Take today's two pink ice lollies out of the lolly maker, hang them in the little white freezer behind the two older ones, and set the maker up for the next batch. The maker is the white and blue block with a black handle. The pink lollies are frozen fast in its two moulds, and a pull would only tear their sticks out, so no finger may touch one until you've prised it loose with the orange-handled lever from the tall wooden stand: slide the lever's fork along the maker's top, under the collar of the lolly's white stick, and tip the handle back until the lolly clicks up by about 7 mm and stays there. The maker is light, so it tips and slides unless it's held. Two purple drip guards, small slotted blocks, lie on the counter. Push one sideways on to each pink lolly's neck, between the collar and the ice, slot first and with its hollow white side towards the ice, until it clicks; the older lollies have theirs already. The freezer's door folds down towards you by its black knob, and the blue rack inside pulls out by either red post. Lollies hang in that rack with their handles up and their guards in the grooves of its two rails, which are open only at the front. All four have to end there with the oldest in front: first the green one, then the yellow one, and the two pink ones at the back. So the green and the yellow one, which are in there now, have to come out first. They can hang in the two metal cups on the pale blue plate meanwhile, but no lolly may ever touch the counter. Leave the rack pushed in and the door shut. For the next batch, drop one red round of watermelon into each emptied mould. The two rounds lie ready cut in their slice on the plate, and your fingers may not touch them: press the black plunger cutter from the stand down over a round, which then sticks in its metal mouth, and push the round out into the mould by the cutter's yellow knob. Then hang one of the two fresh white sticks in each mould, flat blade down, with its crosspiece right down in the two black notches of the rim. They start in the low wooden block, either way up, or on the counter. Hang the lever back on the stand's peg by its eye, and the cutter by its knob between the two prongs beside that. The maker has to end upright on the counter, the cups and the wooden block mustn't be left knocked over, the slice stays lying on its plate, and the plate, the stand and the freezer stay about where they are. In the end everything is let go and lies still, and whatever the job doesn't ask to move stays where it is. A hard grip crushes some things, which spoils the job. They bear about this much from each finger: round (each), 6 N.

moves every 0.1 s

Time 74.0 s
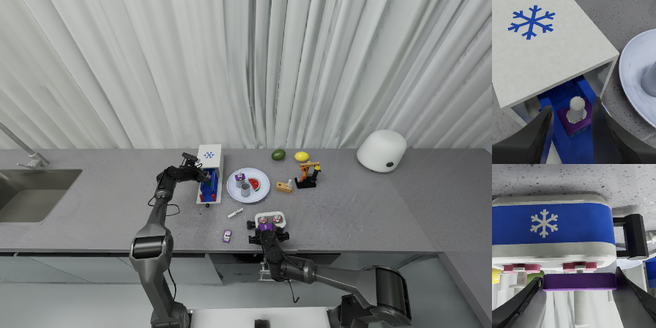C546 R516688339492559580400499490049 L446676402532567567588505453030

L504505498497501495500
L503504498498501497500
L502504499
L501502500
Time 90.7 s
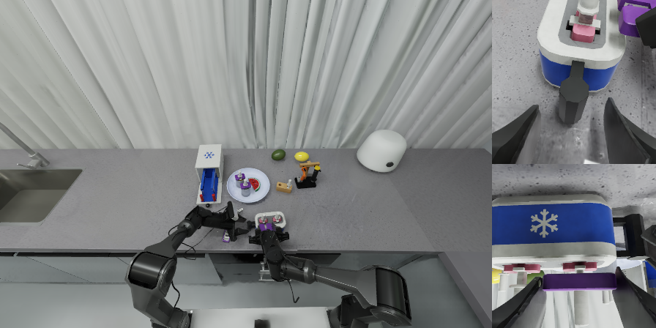C546 R516688339492559580400499490049 L497701346577562515521498402049

L508501504
L509501504
L510502504
L508501503
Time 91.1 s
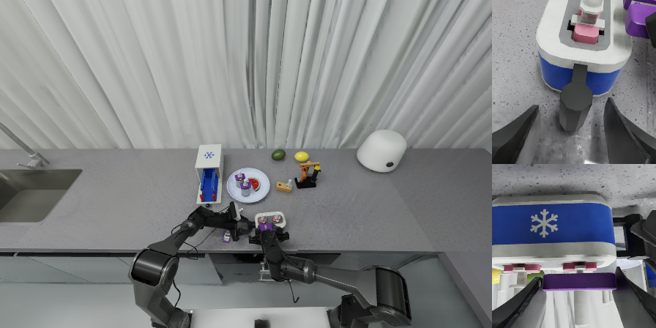C546 R516688339492559580400499490049 L499703347577562515521498402049

L506499502
L504497502
L503497501
L503496501
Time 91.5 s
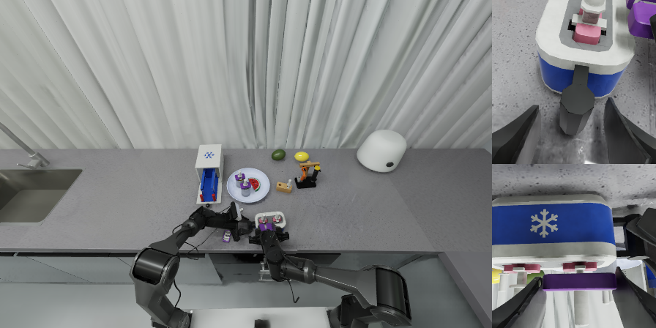C546 R516688339492559580400499490049 L499703347577562516521499402049

L503496501
L502497501
L501497501501500500460
L500498501501499500460
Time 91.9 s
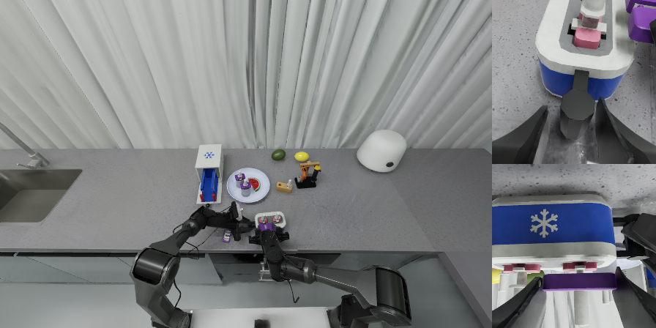C546 R516688339492559580400499490049 L500703347577562516521500402028

L500498500501499500465
L500499500500500500480
L500499500500500500480
L500499500500500500480
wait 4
R498504505501501499490
R496507510501502499490
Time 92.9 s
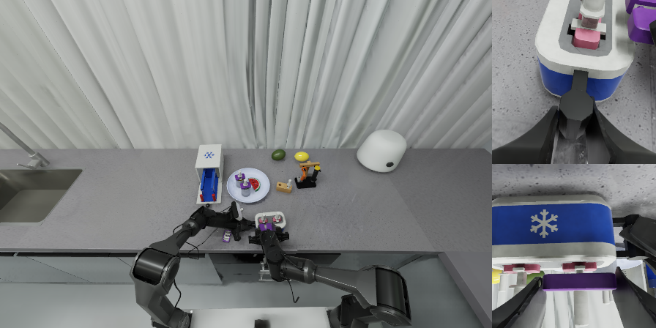C546 R516688340492559580400499491049 L500703347577562516521500402021

R496507509
R497505507
R499503505
R499502504
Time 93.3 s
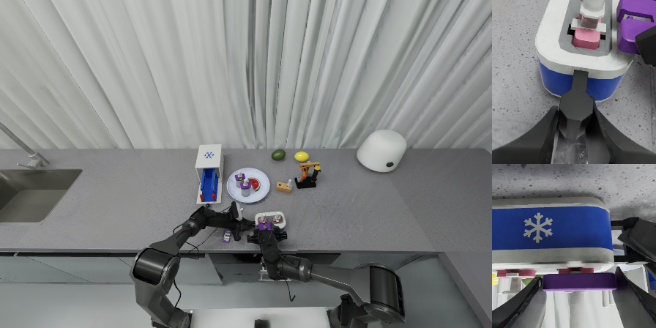C546 R515689341493559581400500492049 L500703347577562516521500402021

R500501504
R500501503
R499501506
R498500509
